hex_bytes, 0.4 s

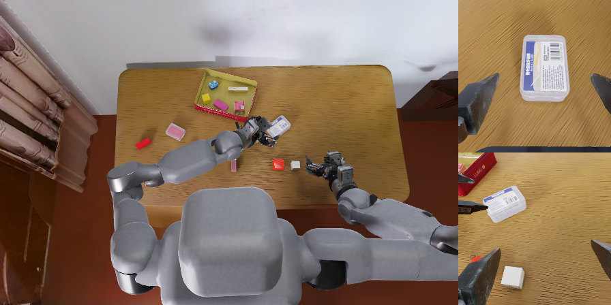R 325 1252 394, -17 65 74, 97 0 22, 87. L 169 1330 531, 59 64 49, 64 0 -77, 88. Camera 1405, 0 95 31, 100 0 0

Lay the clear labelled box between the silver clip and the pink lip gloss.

7FC7FE80180080080001479D831A267CE7F7821000
